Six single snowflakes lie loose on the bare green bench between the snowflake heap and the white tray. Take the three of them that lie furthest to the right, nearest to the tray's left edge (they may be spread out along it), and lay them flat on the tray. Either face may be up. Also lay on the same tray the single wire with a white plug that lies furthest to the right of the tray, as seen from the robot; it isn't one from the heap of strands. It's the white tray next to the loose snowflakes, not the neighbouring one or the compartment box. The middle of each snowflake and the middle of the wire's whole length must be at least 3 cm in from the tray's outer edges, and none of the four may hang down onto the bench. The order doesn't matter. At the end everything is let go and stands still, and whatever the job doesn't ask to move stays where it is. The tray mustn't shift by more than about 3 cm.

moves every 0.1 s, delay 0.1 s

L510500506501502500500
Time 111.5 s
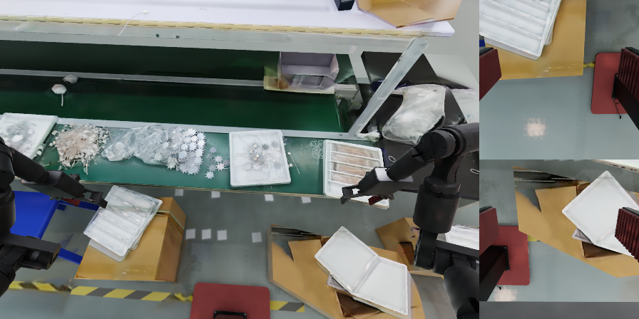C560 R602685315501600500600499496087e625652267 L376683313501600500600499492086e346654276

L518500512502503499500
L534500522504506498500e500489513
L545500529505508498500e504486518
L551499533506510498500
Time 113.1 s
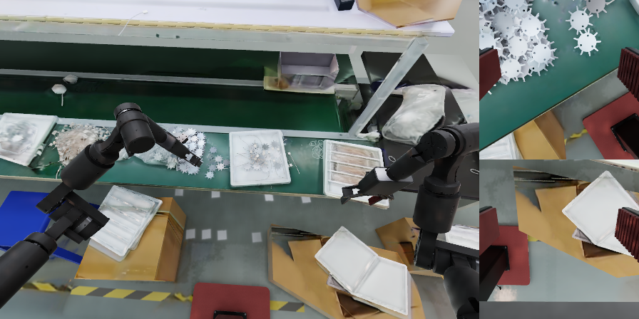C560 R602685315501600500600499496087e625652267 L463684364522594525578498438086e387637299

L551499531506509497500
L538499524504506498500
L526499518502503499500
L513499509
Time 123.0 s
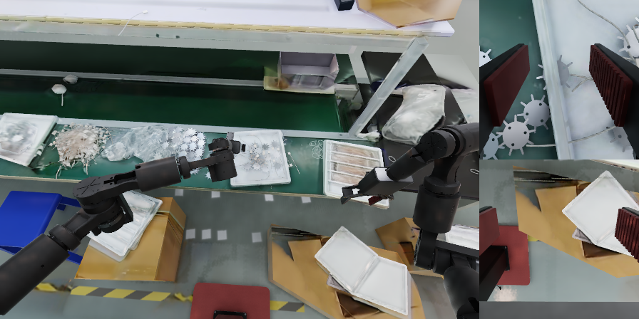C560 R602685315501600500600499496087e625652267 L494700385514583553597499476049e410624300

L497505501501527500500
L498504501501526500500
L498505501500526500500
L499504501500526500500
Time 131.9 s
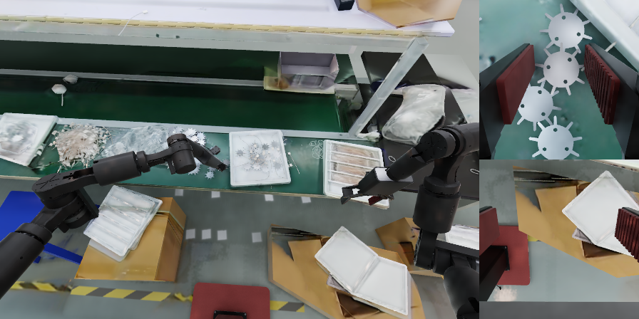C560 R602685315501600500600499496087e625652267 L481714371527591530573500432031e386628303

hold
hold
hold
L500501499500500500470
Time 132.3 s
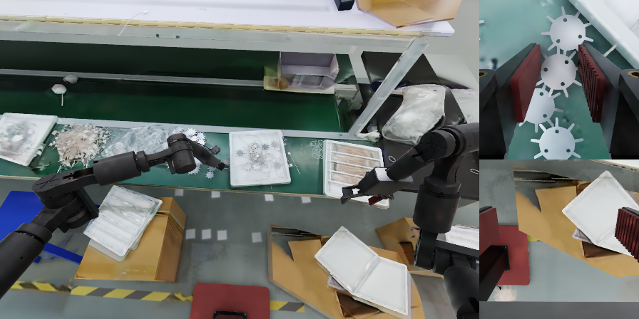C560 R602685315501600500600499496087e625652267 L481714371527591530573500432030e386628303

L500501499500500500470
L500501499499500500476
L500501499499500500476
L500501500500500500476
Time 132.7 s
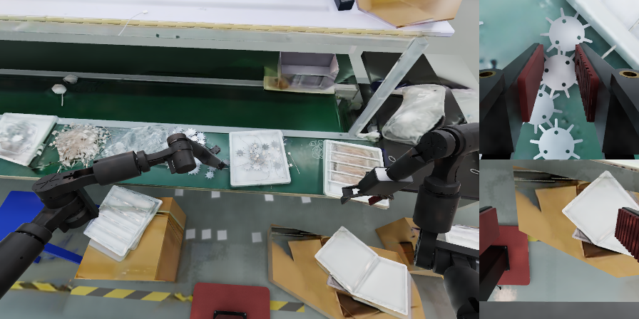C560 R602685315501600500600499496087e625652267 L481714371528591530573500432025e386628303

L500492500
L500483499
L499479500
L500477502
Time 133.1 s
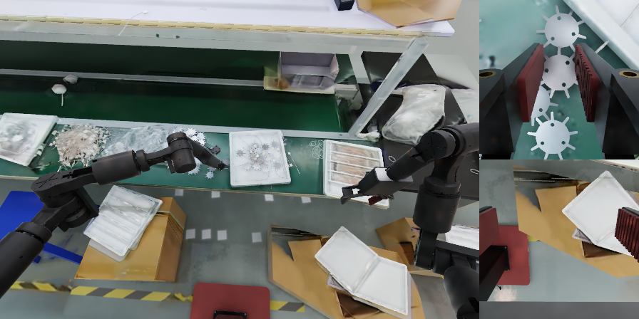C560 R602685315501600500600499496087e625652267 L481709370527592529573500431025e386626304

L501486501
L501495500
hold
hold
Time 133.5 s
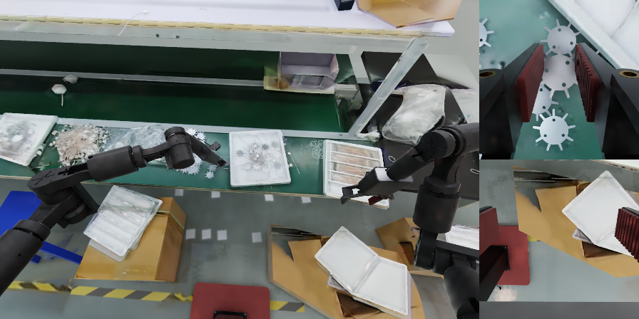C560 R602685315501600500600499496087e625652267 L482707370527592529573500431025e386625305

hold
L507499497
L514499494501500499490
L524499489503500498490
L531500484503500497490
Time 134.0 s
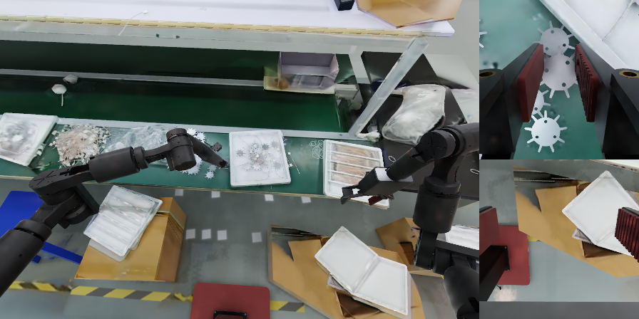C560 R602685315501600500600499496087e625652267 L486706368528591531574500433025e388625304

L534500482503501497490
L534500482504501498490
L530502484503501498490
L527503486503501498490
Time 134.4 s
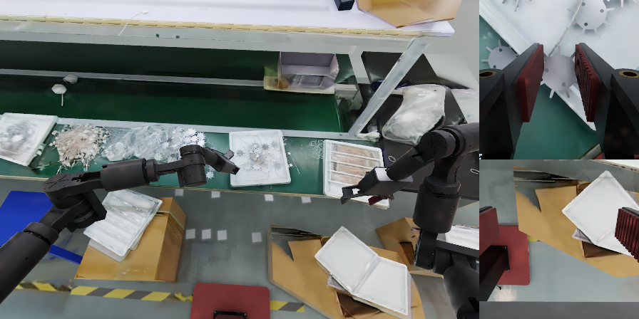C560 R602685315501600500600499496087e625652267 L501706360532588535574500433025e394628302

L517509491
L507514496
L502509498500500500515
L500502500500500500515
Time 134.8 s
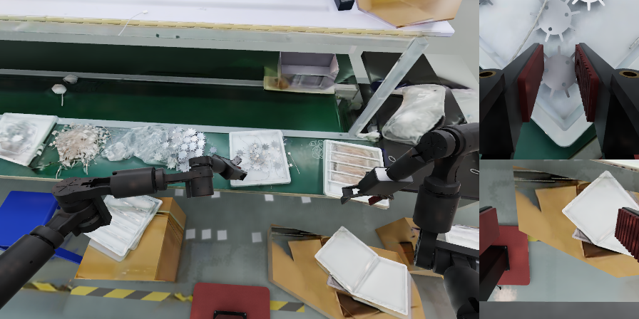C560 R602685315501600500600499496087e625652267 L504710359533587536574501432025e397630301

L500500500500500500514
L500500500500500500505
hold
hold
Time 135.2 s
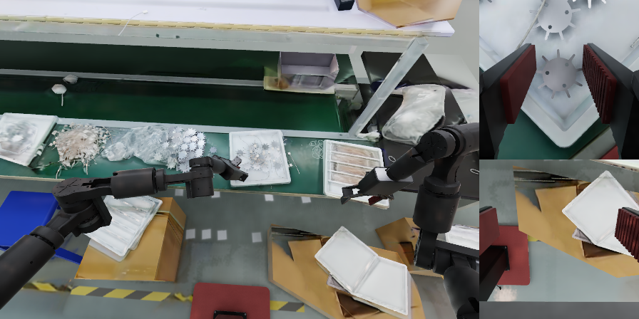C560 R602685315501600500600499496087e625652267 L504710359533587536574500432038e396629302

L498489502
L495478505
L490478510501509496512
L485482515503518493512
L478490519503522490509
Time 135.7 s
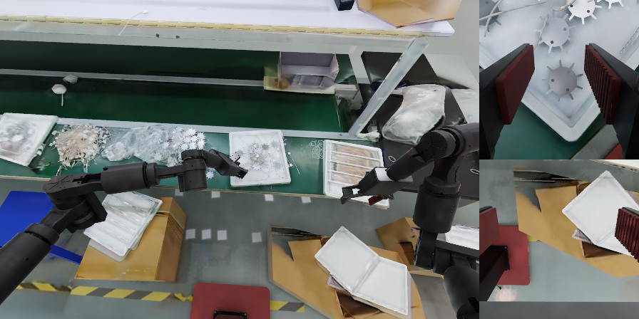C560 R602685315501600500600499496087e625652267 L501702362545584531557499418048e386628303

L474497522504525489500
L475500521503523489500
L483500514500511493500
L485500513500511494500
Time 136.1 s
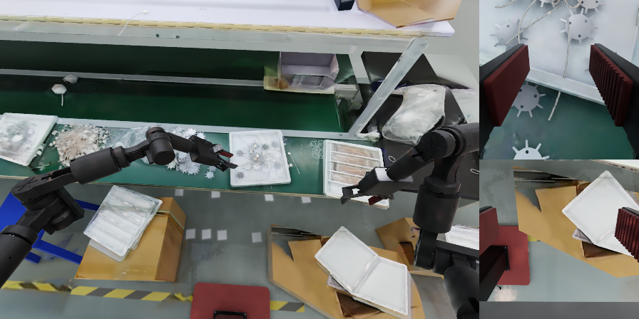C560 R602685315501600500600499496087e625652267 L492701369561576520534497406049e373629302

L491499508502513495500
L490501510500513492500
L487504511503521491500
L492513508499512493500
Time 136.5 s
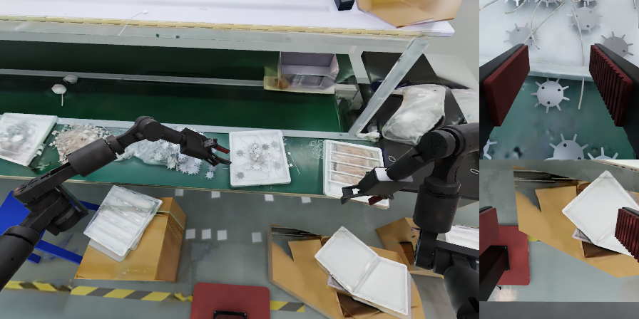C560 R602685315501600500600499496087e625652267 L487703373571570506505503400049e376631302

L495521508497500497500
L501516500
L501508500
L500504500
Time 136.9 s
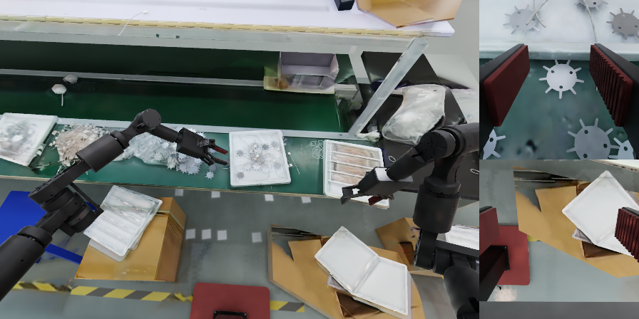C560 R602685315501600500600499496087e625652267 L487708374574568503504500400049e382632302

L500503500
hold
hold
hold
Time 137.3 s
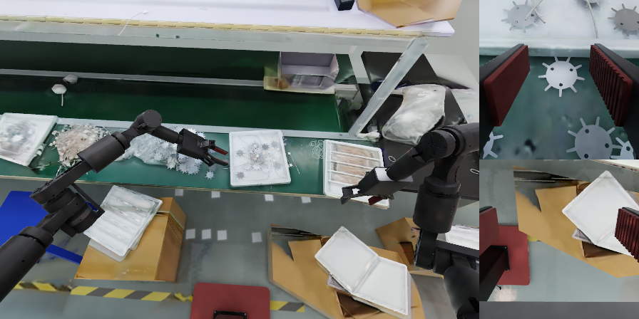C560 R602685315501600500600499496087e625652267 L487709374574568503504500400049e383632302

hold
L501504500500500500495
L501508499500500500495
L501509499
L502509499
L501508499
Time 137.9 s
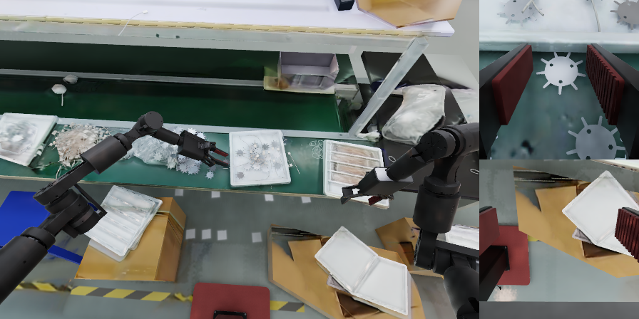C560 R602685315501600500600499496087e625652267 L487712374574568503504500400043e385633301

L500506500
L500504500
L501503500
L500502500500500500489
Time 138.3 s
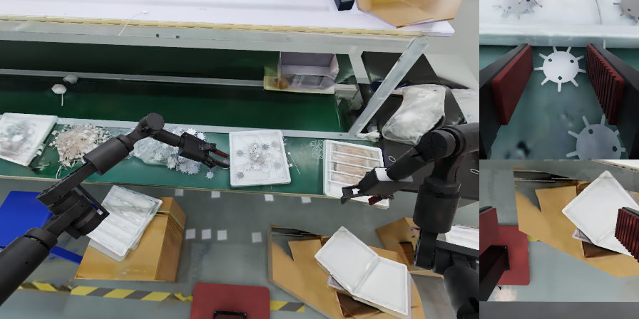C560 R602685315501600500600499496087e625652267 L487714374574567503504500400043e386634301

L500501500499500500489
L500500500500500500492
hold
L499501499
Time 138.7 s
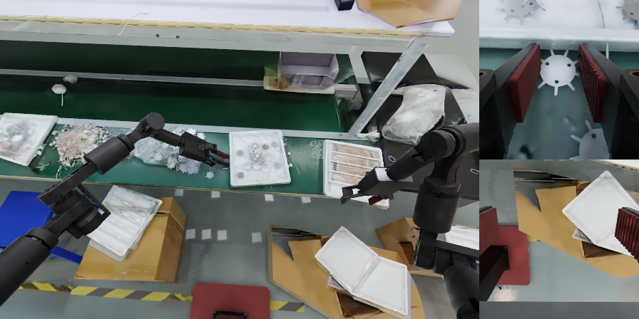C560 R602685315501600500600499496087e625652267 L488713374574567503504500400031e387633301

hold
L500501499500500500469
L500501499500501500469
L499501500500501500475
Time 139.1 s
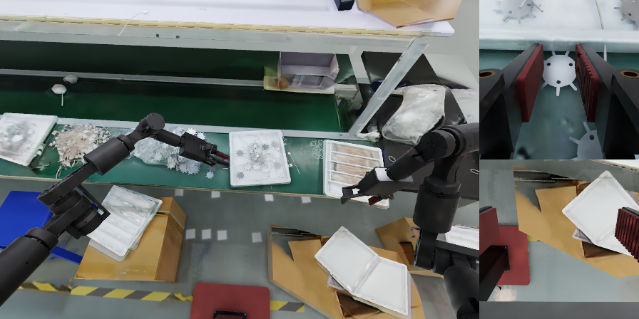C560 R602685315501600500600499496087e625652267 L488713374575567503503500400026e386634301

L501499500500500500475
L500500500500500500475
L495498500
L492493500
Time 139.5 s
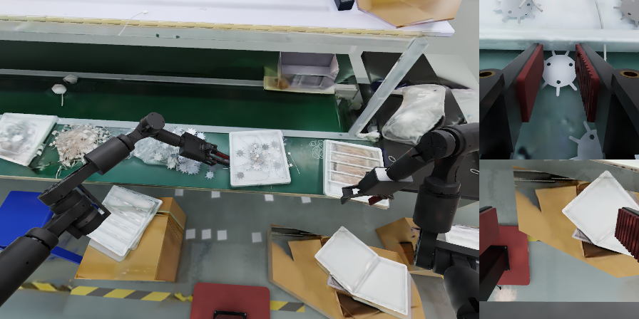C560 R602685315501600500600499496087e625652267 L488713374574567502503500400026e386633301

L494487499
L497482501
L500481500
L500483500
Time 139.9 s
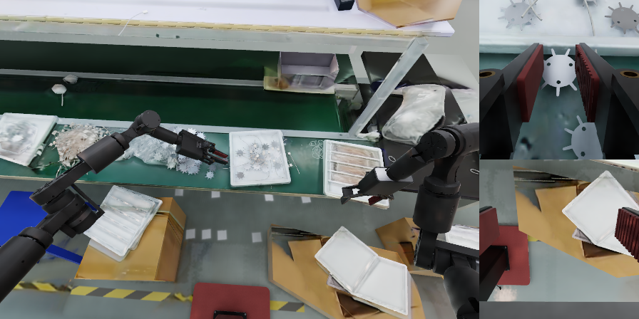C560 R602685315501600500600499496087e625652267 L486707373574567502503499400026e382633302

L499490501
L499497501
hold
hold
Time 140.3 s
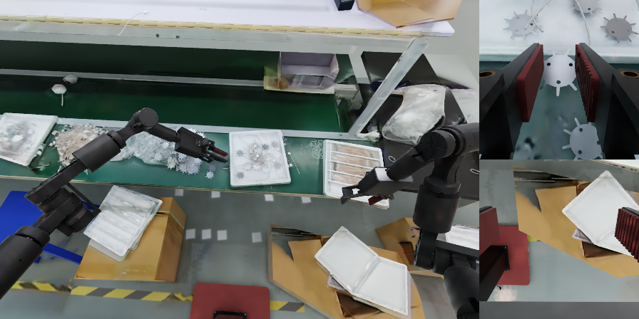C560 R602685315501600500600499496087e625652267 L486705374575567503504500400026e379633301

hold
L509499501500498498490
L519498501500495496490
L526499500501494495490
L530500499501493494490
L530501499501493493490
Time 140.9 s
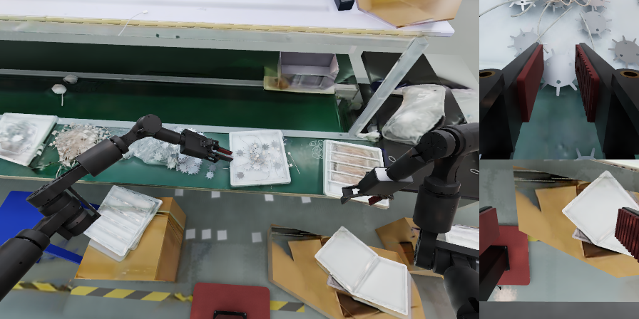C560 R602685315501600500600499496087e625652267 L497704375579561511514500401026e380637299

L529503498501493493490
L518509499500496496490
L508516498
L504510498500499500514
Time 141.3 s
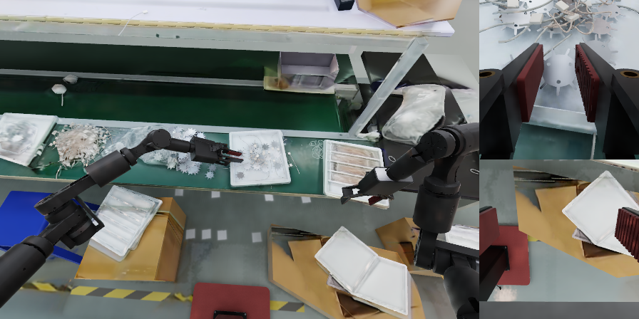C560 R602685315501600500600499496087e625652267 L502708374581557515519500402026e381641297

L501502499500499500514
L500499500500501500513
L500499500500500500506
hold
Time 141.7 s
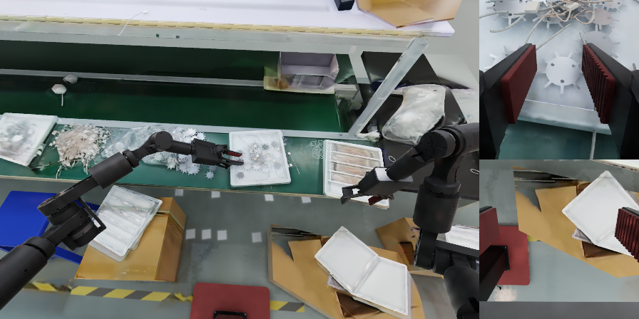C560 R602685315501600500600499496087e625652267 L503708374581557516519499402037e382641296

hold
hold
hold
hold
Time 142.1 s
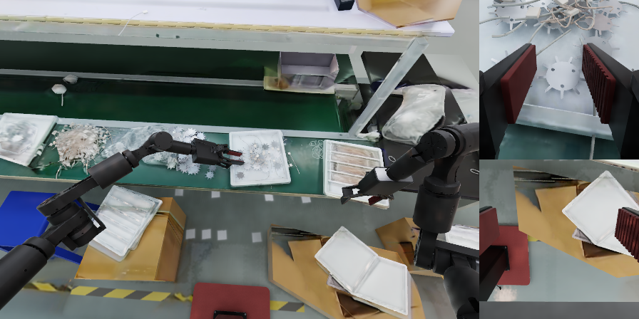C560 R602685315501600500600499496083e624652268 L504707373581557516519499402038e379641297

hold
R495500509501499500461 L499489500
R489501517501499500461 L497479499
R480502531503499500470 L480469494501501500540
R474502542504498500490e492484518 L465463489501501500540
R469502548504497500505e489480522 L457463487501500500537
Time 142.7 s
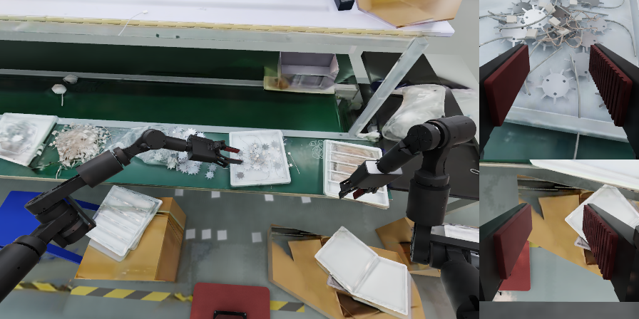C560 R595686326501600504600499498044e621649272 L497696371581556515519499402068e370639297

R468502551504496500500 L452466489501500500518
R467501553504496500500 L464473489501501500507
R466501552504496500500 L473482494
R466501552504497501500 L486491498
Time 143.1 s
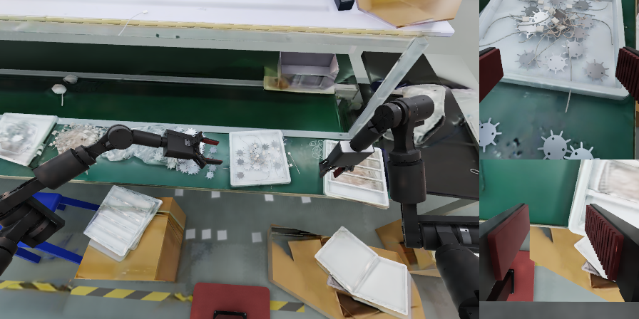C560 R582687348501600510600499503046e613641281 L482684367581556515519500402084e354635294

R466502552504497501500 L496498500
R466502553505497500500
R465501552505497500500
R467504548504497500500
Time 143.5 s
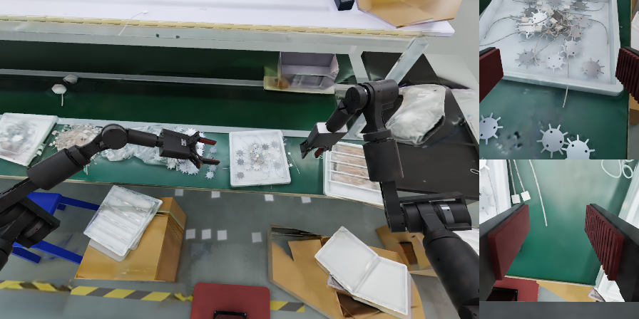C560 R568688371499599517600499507046e600632289 L481684366581556515518500402084e352635294

R470506545504498501500
R480512528
R490518512
R496514504
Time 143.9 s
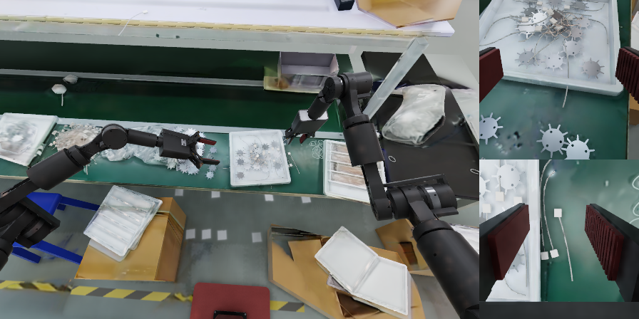C560 R559692384498598521600500509046e589624293 L481684366581556515518500402084e352635294

R499509501
R500505500
R500503500
hold
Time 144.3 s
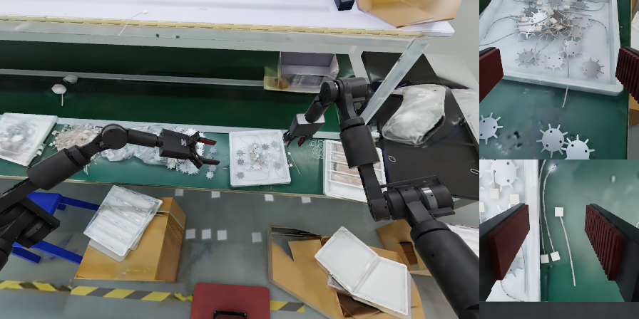C560 R559695384498598520600500509046e588625293 L481684366581556515518500402084e352635294

hold
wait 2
R501508501500499500476
R501516502500499500476
R501524503500500500484
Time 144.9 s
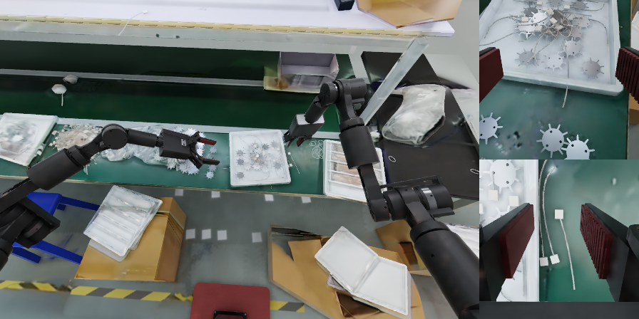C560 R559698385498598521600500510020e588626292 L481684366581556515518500402084e352635294

R500527503
R501526502
R501524502
R500521501
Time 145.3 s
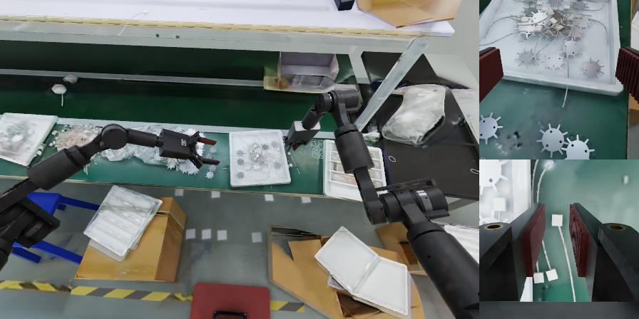C560 R560710387498598521600500510020e587628291 L481684366581556515518500402084e352635294

R500518500
R500512499
R500507499
R500505500
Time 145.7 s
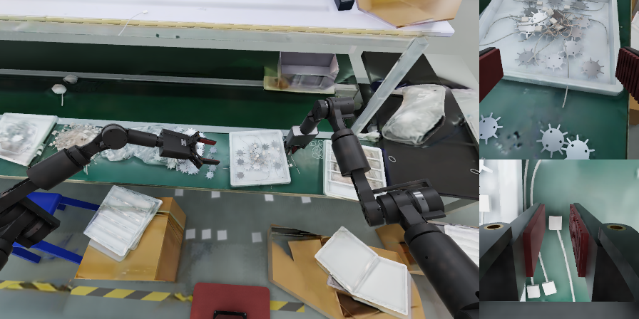C560 R560714386498598521600500510020e586629291 L481684366581556515518500402084e352635294

R500503500
R500502500500501500479
R500501500500501500479
R500500500500500500489
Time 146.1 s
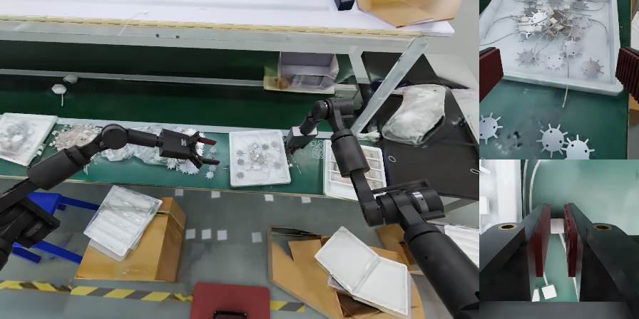C560 R560715387498598521600500510010e586629291 L481684366581556515518500402084e352635294

R500501499499500500491
R500501499499500500491
R499500500500500500491
R499489500
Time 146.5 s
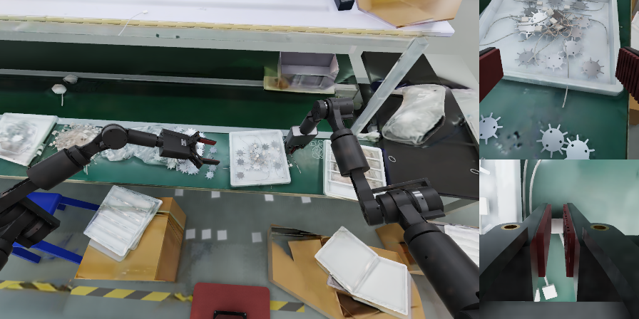C560 R560715387498598521600500509010e586628291 L481684366581556515518500402084e352635294

R500477500
R501472500
R501471501
R500483502
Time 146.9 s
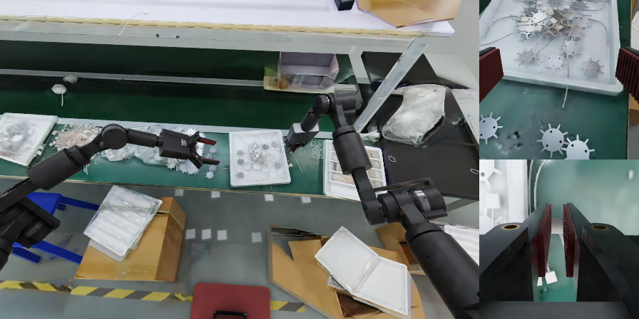C560 R560706386498598520599499510010e586627292 L481684366581556515518500402084e352635294

R500495502
hold
hold
hold
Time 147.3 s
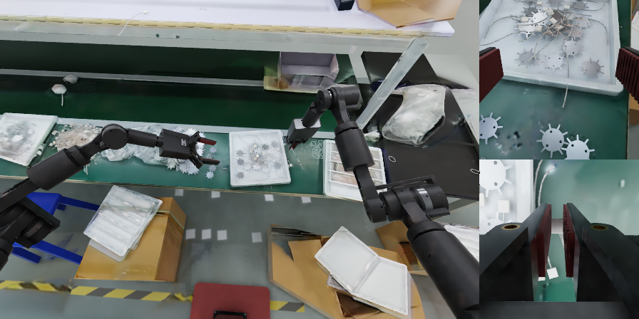C560 R559704386498598521599500510010e587626292 L481684366581556515518500402084e352635294

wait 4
R495497496500495500491
R489495493500490500491
R480494487500483500491
R474493482500478500491
R471495480500475500491
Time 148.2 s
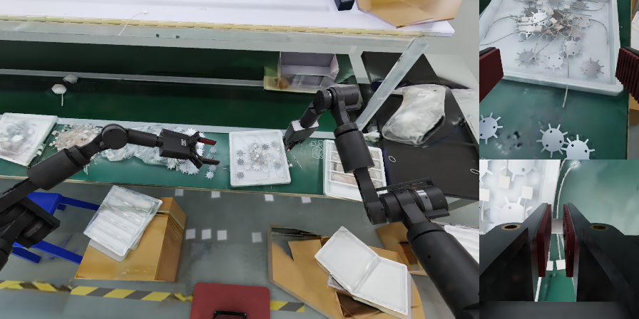C560 R552701382493598520594500533010e587628291 L481684366581556515518500402084e352635294

R469498479500473500491
R468500478500474500491
R468502478500474500491
R468502478500473500491
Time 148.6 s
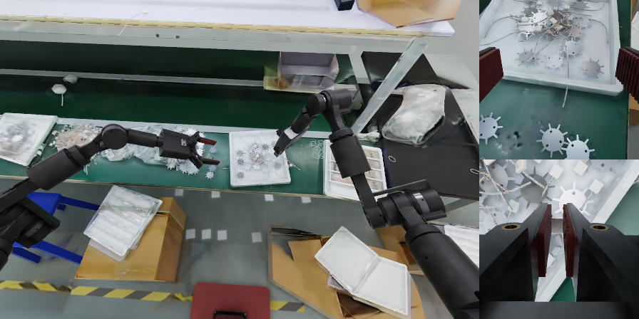C560 R539701373487598516573499568009e587631290 L481684366581556515518500402084e352635294

R468502478500473500491
R468502478499473500491
R468502478499473500491
R471502481500476501491
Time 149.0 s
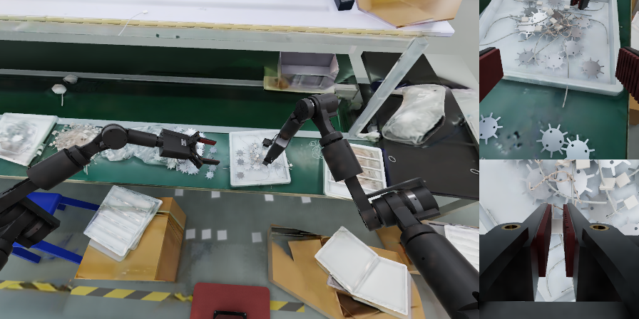C560 R526702364482598509539499592009e584631289 L481684366581556515518500402084e352635294

R474503482500478501491
R483509488500486500491
R489513493500494500491
R495517496
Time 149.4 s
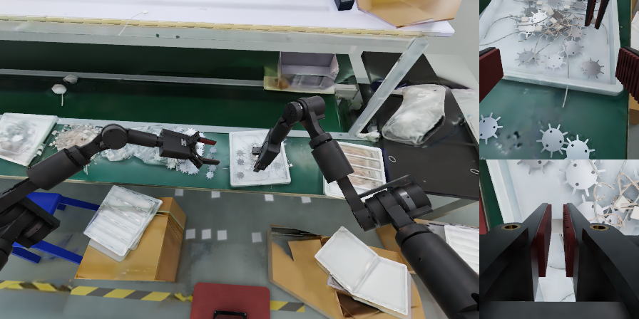C560 R518705358479598504517500599009e580630289 L481684366581556515518500402084e352635294

R498520498
R500512499499500500514
R500503499499500500512
R500501500500500500510
